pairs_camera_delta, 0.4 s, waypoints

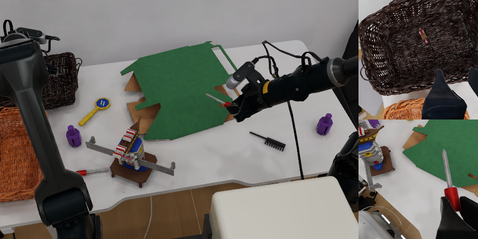R 142 -33 1006, -52 20 83, 59 -62 52, 16. L -432 -132 1173, -19 22 96, 97 16 15, 39. Camera 989, 0 -64 -77

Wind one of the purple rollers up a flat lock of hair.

R: position x=+3 y=+2 z=-2 rotation rx=-0.3 ry=+0.1 rz=+0.0 grip=-16 | L: position x=+32 y=+25 z=-24 rotation rx=-8.6 ry=+7.8 rz=+18.3 grip=+1
